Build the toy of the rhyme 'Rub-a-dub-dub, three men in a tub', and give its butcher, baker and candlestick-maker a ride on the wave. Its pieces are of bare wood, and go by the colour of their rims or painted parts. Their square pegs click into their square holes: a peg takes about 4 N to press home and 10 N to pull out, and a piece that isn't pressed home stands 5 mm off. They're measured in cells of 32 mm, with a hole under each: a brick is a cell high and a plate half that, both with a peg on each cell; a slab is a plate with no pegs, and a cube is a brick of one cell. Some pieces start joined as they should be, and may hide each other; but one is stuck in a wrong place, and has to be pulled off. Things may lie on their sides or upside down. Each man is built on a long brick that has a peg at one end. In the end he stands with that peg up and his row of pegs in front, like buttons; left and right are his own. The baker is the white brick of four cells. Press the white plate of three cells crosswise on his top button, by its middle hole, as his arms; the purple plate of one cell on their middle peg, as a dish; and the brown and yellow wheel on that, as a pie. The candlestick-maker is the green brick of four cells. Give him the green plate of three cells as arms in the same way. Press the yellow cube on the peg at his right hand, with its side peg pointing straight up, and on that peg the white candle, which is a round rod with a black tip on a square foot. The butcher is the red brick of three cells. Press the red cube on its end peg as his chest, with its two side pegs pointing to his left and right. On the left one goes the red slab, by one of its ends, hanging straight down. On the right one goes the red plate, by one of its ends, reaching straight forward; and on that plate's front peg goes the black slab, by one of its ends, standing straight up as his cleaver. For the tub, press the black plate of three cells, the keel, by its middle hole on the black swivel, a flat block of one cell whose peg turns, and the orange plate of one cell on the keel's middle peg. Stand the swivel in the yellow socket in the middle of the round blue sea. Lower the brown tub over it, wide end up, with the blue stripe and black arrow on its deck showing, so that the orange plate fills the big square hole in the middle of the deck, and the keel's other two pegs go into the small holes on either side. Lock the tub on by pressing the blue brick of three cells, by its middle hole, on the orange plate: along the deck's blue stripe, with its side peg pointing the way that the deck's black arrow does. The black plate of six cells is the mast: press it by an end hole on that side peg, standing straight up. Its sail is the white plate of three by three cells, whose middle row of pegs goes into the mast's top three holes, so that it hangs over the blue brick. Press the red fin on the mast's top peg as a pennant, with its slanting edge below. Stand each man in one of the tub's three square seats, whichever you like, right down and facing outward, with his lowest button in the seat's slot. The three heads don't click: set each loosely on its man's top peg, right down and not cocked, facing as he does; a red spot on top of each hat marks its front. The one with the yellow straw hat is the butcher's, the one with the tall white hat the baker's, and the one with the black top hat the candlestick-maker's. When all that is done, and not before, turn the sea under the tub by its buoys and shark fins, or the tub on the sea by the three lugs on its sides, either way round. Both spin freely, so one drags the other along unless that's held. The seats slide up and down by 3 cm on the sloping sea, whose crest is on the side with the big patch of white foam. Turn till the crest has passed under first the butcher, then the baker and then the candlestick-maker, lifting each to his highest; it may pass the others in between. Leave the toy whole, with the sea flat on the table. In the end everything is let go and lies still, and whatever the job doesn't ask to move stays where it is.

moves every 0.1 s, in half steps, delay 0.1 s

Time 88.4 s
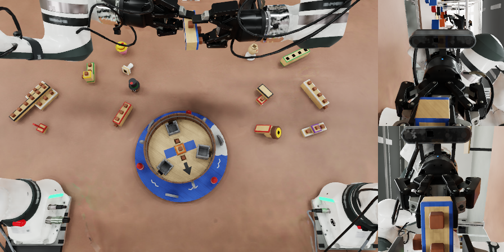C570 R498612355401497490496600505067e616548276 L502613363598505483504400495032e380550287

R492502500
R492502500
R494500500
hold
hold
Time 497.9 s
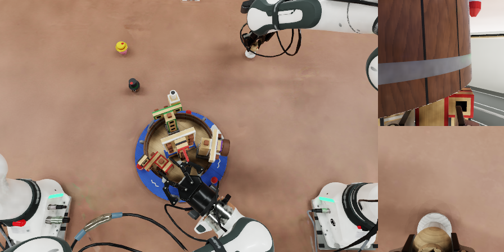C570 R568701410499600502596500529042e601576310 L479668280425502566434500425047e435606216

R506484490 L528502477500496506500
R506492488 L526508481500496506500
R506494488 L526510483500496508500
R506494488 L526512483500496508500
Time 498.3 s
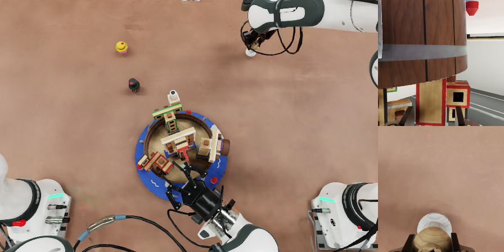C570 R568699410499600502596500529042e602575309 L481666277425503567433501425047e435607216

R504492492 L524512486498496508500
R504492496 L522512488498496508500
R502496498 L522510488498496506500
L518510490498496506500
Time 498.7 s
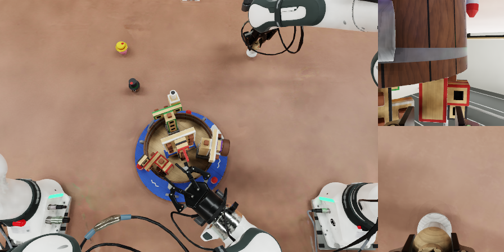C570 R568698409500600500596500529042e602574309 L483667275426502567433502426047e436610217

L514510492496494506500
L510510494496494508500
L508510494496494508500
L508510494496496508500
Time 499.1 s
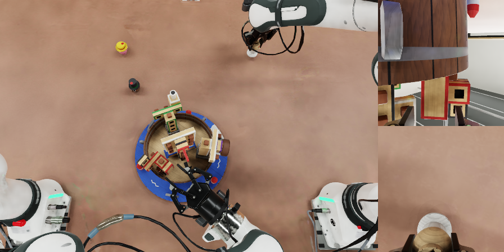C570 R568698409500600500596500529042e602574309 L484666275425502567433502425047e437611217

L508510494496496506500
L510510494
L512508494
L514502490
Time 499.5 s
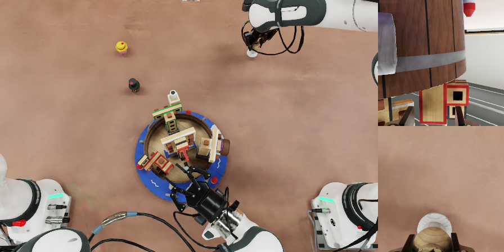C570 R568698409500600500596500529042e602574309 L484668275424499565435499424047e438614219

L512498488
L508496490
L504496494
hold
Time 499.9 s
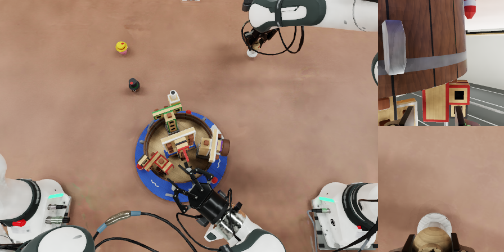C570 R568698409500600500596500529042e602574309 L486668274424500565435499424047e438616219

L494500500
L494500500
L494500500
L494500502
L494498502
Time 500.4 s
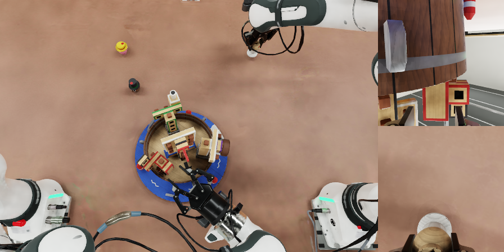C570 R568698409500600500596500529042e602574309 L486668274424500566434499424047e438616219

L494498502
L496498502
L496498502
hold
hold
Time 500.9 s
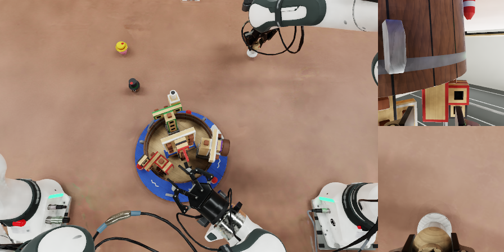C570 R568698409500600500596500529042e602574309 L485668274424500565435499424047e438615219

hold
hold
hold
hold
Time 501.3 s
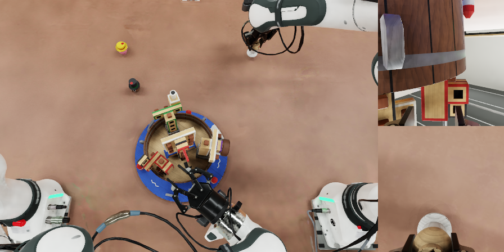C570 R568698409500600500596500529042e602574309 L485667274424501565435499424047e438615219

L502504498
L502504500
hold
hold
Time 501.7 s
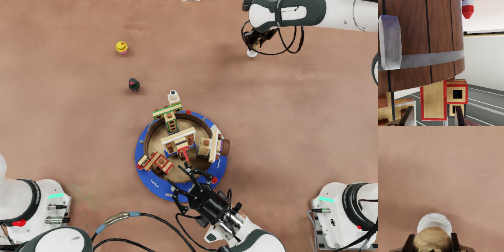C570 R568698409500600500596500529042e602574309 L485668274424501565435498424047e438615219

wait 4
R500488502 L508500494
R500480502 L516500488
R494456488498498504490 L528500477
R487434474494494508490 L537500469
R475406441484488520490 L545490463502502496500
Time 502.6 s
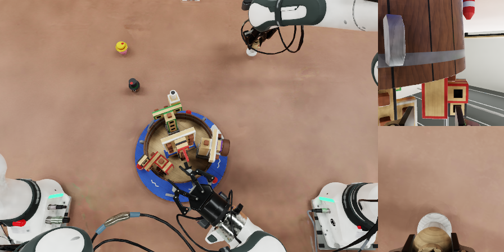C570 R568697410500600501596500529042e602574308 L487667273425502566434499425047e438615219

R464386411477480530490 L551484463504506494500
R458372385469472543490 L549458471506514484522
R455366371465466553490 L546430477510522476522
R455368363461462559490 L536396489513532464521
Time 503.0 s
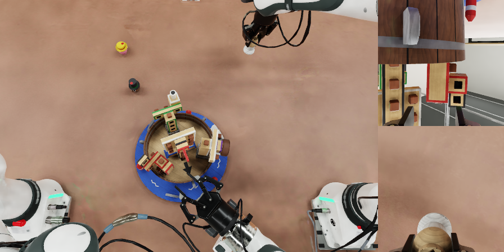C570 R561683401488599491592514536042e606568304 L493664268427506568432504427054e438616219

R453374361459458563490 L526370497515540456508
R451380365457456567490 L510354504517546448500
R447384369457456569490 L492352510515548444500e349290435
R443384375457456571490 L484362520515550442500e333296457
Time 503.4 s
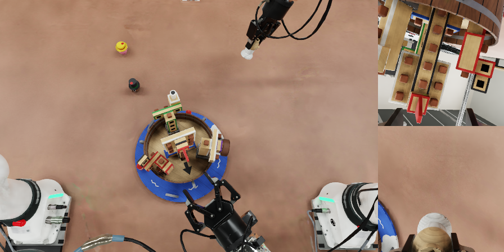C570 R553664380464585463573551546042e614562300 L501645267449518584423533445069e426596211

R442380383457456573490 L481372528517552442500
R440376389458456575490 L487386538517554444500
R438376395458458575490 L495398544517554444500
R436378399458458575490 L505416552515552448500
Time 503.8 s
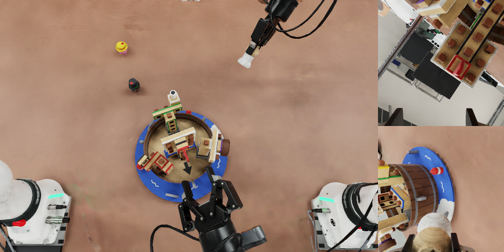C570 R547650364452564440547577544042e617562302 L501627270474522594427559466069e407574208

R436380399458460575490 L515428558513550450500
R436378401459462573490 L525446563511546454500
R440376401461464569490 L533458565511544456500
R446380409467470563490 L544472577511544454500e451448569
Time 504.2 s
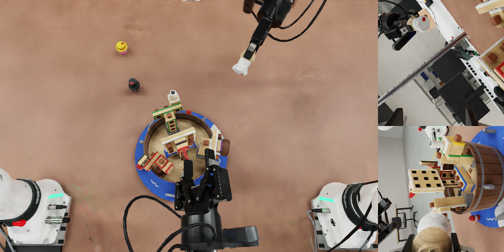C570 R538635347451533419513594531042e618565306 L503616280502518598441579486069e391558217

R452386417471476555490 L554478587513546452500e465464555
R463400433479482546490 L560480599515546450500
R471410445483488538490 L564480603517544452500
R481430460487492530490 L562476593517536460500
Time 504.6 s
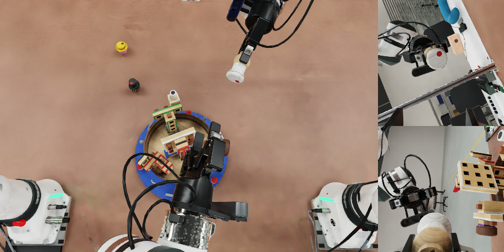C570 R530622334458513410491598518042e616567307 L509616295526511596461592500069e387552225

R487444470488496524490 L562470583515528468500
R496458482492500520490 L559462567516518480500
R498466488494502518490 L557454555516512488500
R500470492494502518490 L553450535518508494500
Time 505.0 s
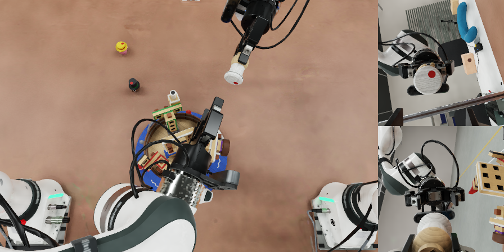C570 R528617330461508408485598515042e616567307 L514619310538506592476597503069e389552229

R502472492494502516490 L552446519518508494500
R502472492494502516490 L550446503520508496500
R502472492494502516490 L546446493520508496500
R502478494496502512490 L542448489522508496500
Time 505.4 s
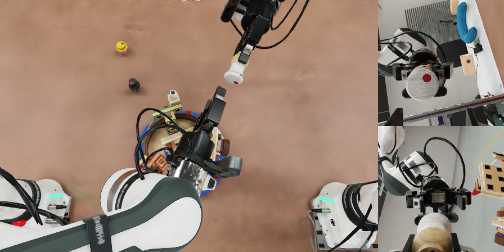C570 R528616330461506408482597514042e616567307 L515619315538507592477597502069e392552230

R502486496498502508490 L540448489522508496500
R502492496 L538448491522508496500
R502494496 L536448493522508498500
R500496496 L530456493518506498500
